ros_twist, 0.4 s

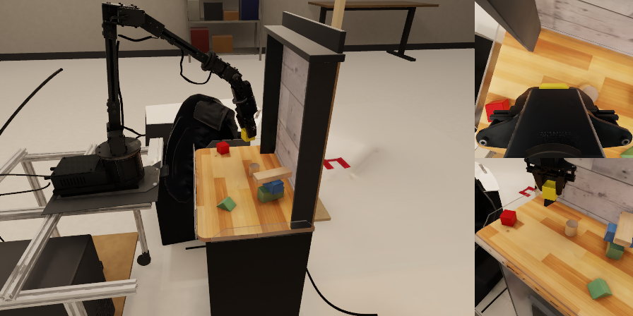R 325 76 107, 26 6 -96, 26 -97 2, 29. Camera 165 -673 466, 15 85 -50, 99 -17 0

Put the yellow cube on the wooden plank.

twist: {linear: {x: 0.047, y: -0.120, z: 0.032}, angular: {x: 0.00, y: -0.02, z: -0.13}}
gripper: {position: 0.018}
